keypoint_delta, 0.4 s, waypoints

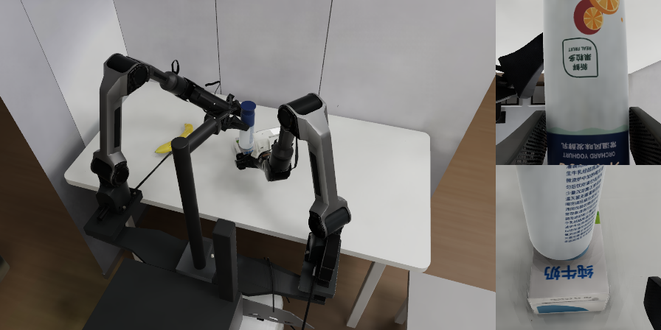R 21 953 953, -28 50 82, 95 0 33, 96. L -6 875 1016, 85 52 -9, 10 1 99, 49. Camera 1030, 0 73 68, 100 0 0

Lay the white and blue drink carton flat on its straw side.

R500500500496500499504500501 L499509502498500494500500508
